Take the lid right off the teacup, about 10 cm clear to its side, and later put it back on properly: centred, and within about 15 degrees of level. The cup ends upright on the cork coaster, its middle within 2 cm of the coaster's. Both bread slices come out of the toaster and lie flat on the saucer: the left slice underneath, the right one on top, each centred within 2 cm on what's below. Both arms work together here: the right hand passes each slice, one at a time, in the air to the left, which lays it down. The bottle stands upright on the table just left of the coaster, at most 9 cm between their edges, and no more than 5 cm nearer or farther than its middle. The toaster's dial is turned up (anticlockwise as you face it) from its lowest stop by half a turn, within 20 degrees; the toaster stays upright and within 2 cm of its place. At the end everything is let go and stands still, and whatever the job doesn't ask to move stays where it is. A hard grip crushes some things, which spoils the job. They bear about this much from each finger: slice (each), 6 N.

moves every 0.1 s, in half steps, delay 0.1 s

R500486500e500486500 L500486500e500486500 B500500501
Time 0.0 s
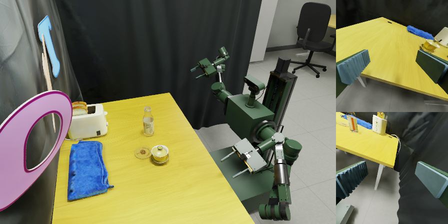C534 R551693663412535469458467584086e611712753 L572708437414538466454471584086e625725394 E500515

R499474502e500472500 L500470500e500470500
R497470501e499466502 L501462498e500466500
R497470503e499464502 L502462501e500466500
R497470503e500462504 L502462501e500464500
R497480501e500470504 L501474498e500476500
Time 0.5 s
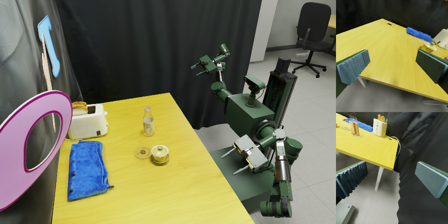C534 R551684662412535469457467584086e611707752 L572700437414538466454471584086e625719394 E500515

R499480502e500472504 L501476498e500478500
R499474504e500466504 L502468501e500470500
R497466503e500460504 L502460501e500460500
R497466501e499460502 L500460500e500464500
R499470502e500460504 L500462500e500466500
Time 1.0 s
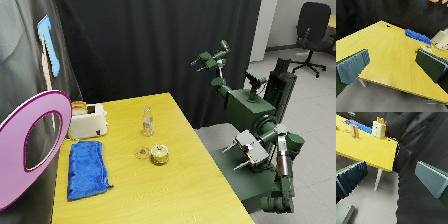C534 R551677662412535469457467584086e611698753 L572692437414538466454471584086e625711394 E500515

R499464504e500458504 L500460500e500462500
R497464503e499460502 L501462498e500464500
R497470501e500460504 L503462499e500466500
R499466502e500458504 L502460501e500460500
R499470504e500460504 L502462501e500464500
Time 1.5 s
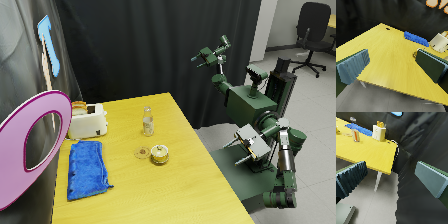C534 R551668662412535469457467584086e611690752 L572683437414538466454471584086e625703394 E500515

R497478503e500472504 L501474498e500476500
R497478501e500472504 L501474498e501478498
R499474502e500466504 L500468500e500470500
R499470504e500460504 L502464501e500464500
R497480503e500470504 L503474499e500476500
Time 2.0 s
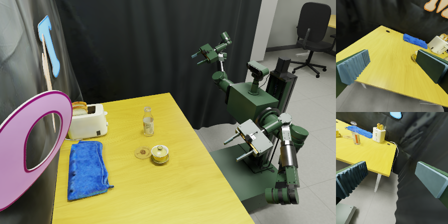C534 R551661662412535469458467584086e611684752 L572677437414538466454471584086e625696394 E500515

R497480501e500470504 L501474498e500476500
R497478501e500470504 L500474500e500474500
R499484502e500478504 L500480500e500480500
Re500490504 L502492501e500494500
R497502503e500494504 L502496501e498496499
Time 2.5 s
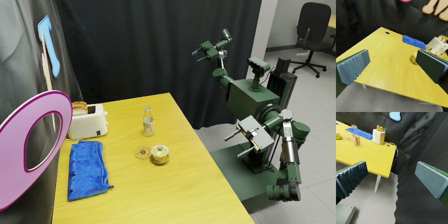C534 R551658662412535469457467584086e611680752 L572674437414538466454471584086e625692394 E500520

R497500503e500494504 L501496498e500498500
Re500492504 L501496498e500498500
L500494500
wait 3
E500584
E500584
E500539
E500507
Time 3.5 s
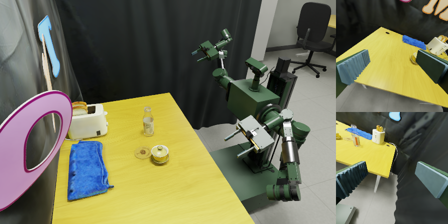C534 R551658662411535469458467584086e611680752 L572673437414538466454471584086e625693394 E500531

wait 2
L500502500e503502499
L498506499503502499500e505506498
L494510500e511514493
L490516498503504497500e516520491
L488520498506506496500e524528488
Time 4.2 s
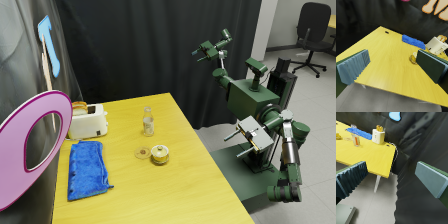C534 R551658662411535469458467584086e611680752 L571675437414539468456471585086e627695393 E500532

L488526498508508496500e531534486
L486530497510508497500e538540484
L485534494510508497500e544542484
L484536492510508497500e553544483
L485538490511508498500e561546484
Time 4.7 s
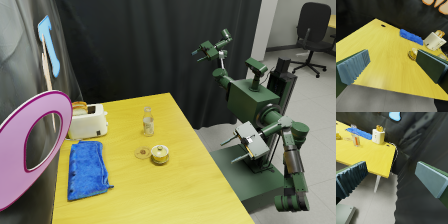C534 R551658663411535469458467584086e611680752 L567683437413544479462465585086e638705389 E500532

L485538488511510498500e567546486
L487540484510510497500e575544487
L487540482509508499500e580538491
L491538479510506502500e588534492
L492536476510506502500e595528497
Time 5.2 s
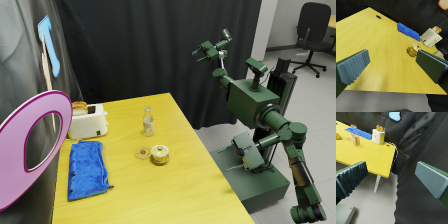C534 R551658663411535469458467584086e611680752 L563693433411545491469456585086e658716386 E500532

L495536473506506502500e598522500
L499534468505506504500e606514503
L502530467502506505500e607502505
L504530465500506504500e607488510
L508526462498504506500e604476513
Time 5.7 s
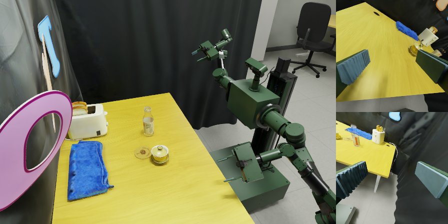C534 R551658663411535469458467584086e611680753 L562701424408540499478452585086e687716388 E500532

L510522461496504505500e601464516
L511518464493506506500e596450518
L512512466491506507500e590438521
L513510471487506506500e577428522
L514506473485508505500e568416523
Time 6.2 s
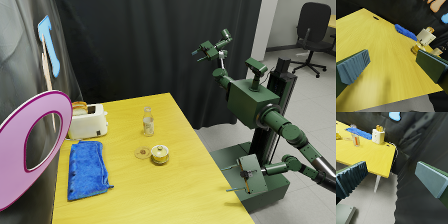C534 R551658663411535469458467584086e611680753 L565703416406534501486457589086e708704392 E500532

L511502481485510505500e557408525
L511484483482510508500e546402526
L508502496480516503500e531390526
L507504505480518503500e518386526
L503494514481518506500e503388527
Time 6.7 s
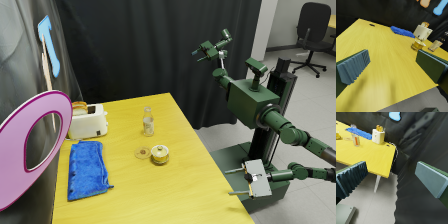C534 R551658663411535469458467584086e611680752 L567701414404528508501473596086e718679399 E500532

L501496522480522503500e487388525
L496496533480526503500e472390524
L495502541482526504500e459392523
L493502547486526503500e449400522
L493502553487528501500e441410521
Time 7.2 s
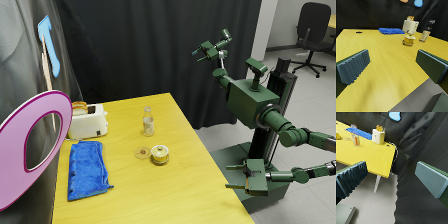C534 R551658663411535469458467584086e611680752 L566700423407526525524490597086e711652405 E500532

L493506559489530502500e430414521
L493508564490530503500e425424519
L496510567493530502500e420434519
L498512568495530502500e416442518
L499512566497530501500e415452517
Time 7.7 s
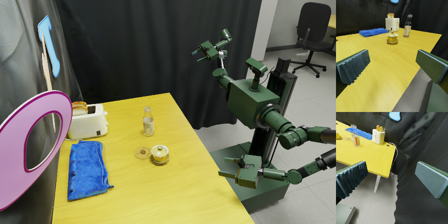C534 R551658662411535469458467584086e611680752 L565702442418526551553500585086e690632410 E500532

L501512566499530502500e415460517
L503512565499528502500e417466516
L505512562502526501500e424474516
L505510555504524501500e427482513
L507510550504522500500e433486514
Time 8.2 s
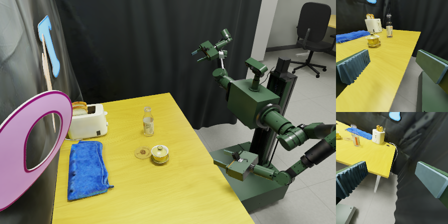C534 R551658662411535469458467584086e611680752 L566704457432523570572501570086e670624414 E500532

L507510545504518500500e440490512
L507508539504516500500e446492512
L507506533504514500500e456494509
L505504525504510501500e466498506
L504502518502508501500e476498506
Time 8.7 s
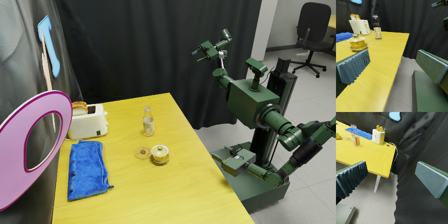C534 R551658662411535469458467584086e611680752 L568705466441520578580499561085e659623416 E500532

L503502510e486498503
L502500505e495498502
L501500503
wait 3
B505500500
B510499500
B515499500
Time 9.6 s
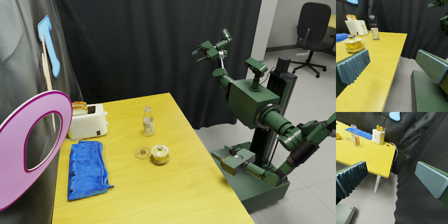C534 R550658662411535469458467584086e610680752 L567705467442520579581500559085e655622417 E500532

B518498500
B519498500
B519498500
B519498500
B519498500
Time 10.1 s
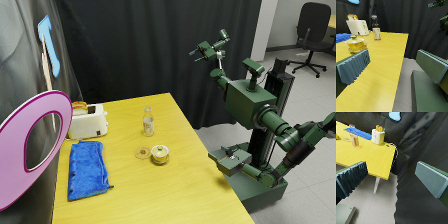C534 R544658660411535469458467584086e604680750 L561705465442520579581500559085e650622415 E500532

B519497500
B519497500
B519497500
B519497500
B519498500
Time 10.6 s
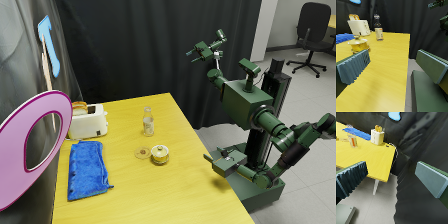C534 R539658659411535469458467584086e599680749 L556705463442520579581500559086e645622414 E500532

B519498500
B519498500
B520498500
B520497500
B520497500
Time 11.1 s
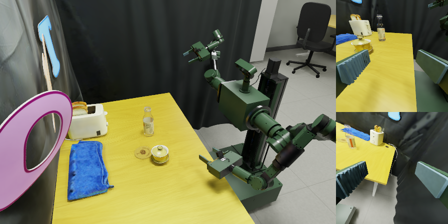C534 R533658657411535469458467584086e593680747 L550705462442520579581500559085e639622412 E500532

B519497500
B519497500
B519498500
B519498500
B519498500
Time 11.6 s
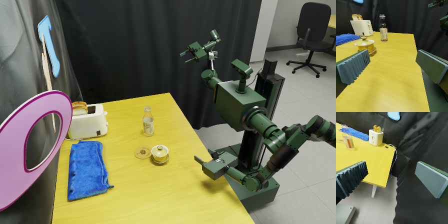C534 R527658656411535469458467584086e587680746 L543705460442520579581500559086e632622410 E500532

B519498500
B519497500
B519497500
B519497500
B519498500
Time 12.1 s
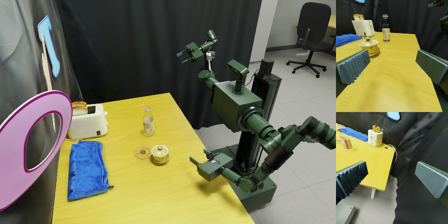C534 R521658654411535469458467584086e581680744 L538705458442520579581500559086e626622409 E500532

B519498500
B519498500
B519497500
B519497500
B519497500
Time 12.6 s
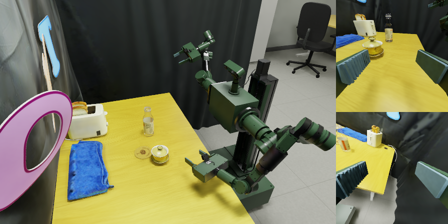C534 R515658653411535469458467584086e575680742 L532705457442520579581500559086e621622407 E500532

B519498500
B519498500
B519498500
B519497500
B519497500
